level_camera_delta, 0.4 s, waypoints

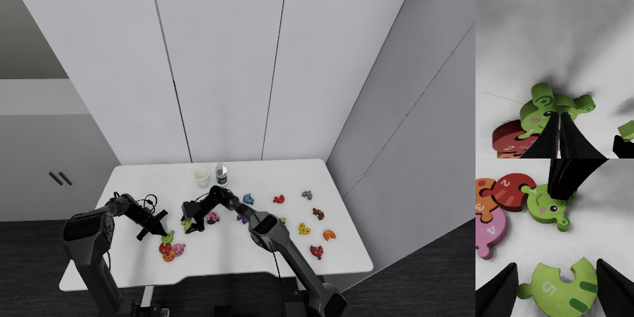R -214 843 402, -68 67 -30, -42 -1 91, 59. L -303 854 369, 52 84 -16, 66 -27 71, 0. Camera 880, 1 72 69, 100 -1 0

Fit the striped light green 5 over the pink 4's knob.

R502489450501495495489 L500504499499501501500
